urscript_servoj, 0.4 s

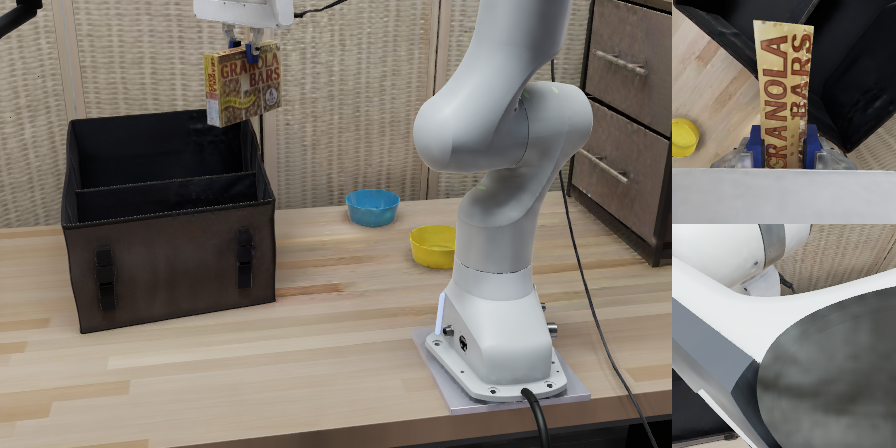R joints 13 -8 25 -119 4 112 126, 403 323 382, 0 0 -100, 72 70 0, 27. Camera -942 389 639, 91 -15 -40, -17 -99 0
servoj([0.2214, -0.1413, 0.4290, -2.0817, 0.0673, 1.9513, 2.2071])
rq_move(170)

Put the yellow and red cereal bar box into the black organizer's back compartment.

servoj([0.3050, 0.1504, 0.5192, -1.8441, -0.0763, 1.9708, 2.6924])
rq_move(176)
